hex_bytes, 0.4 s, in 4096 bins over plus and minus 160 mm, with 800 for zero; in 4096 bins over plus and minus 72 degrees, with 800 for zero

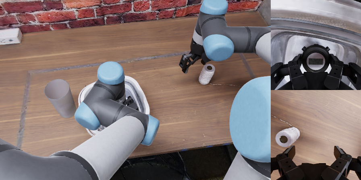R 235 728 588, 0 100 0, -88 0 -48, 85. L -69 816 404, 0 100 0, -84 0 -54, 59. Camera 875, 0 84 55, 100 0 0

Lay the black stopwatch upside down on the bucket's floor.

8048007FD80080080000581980A9058008008006BF
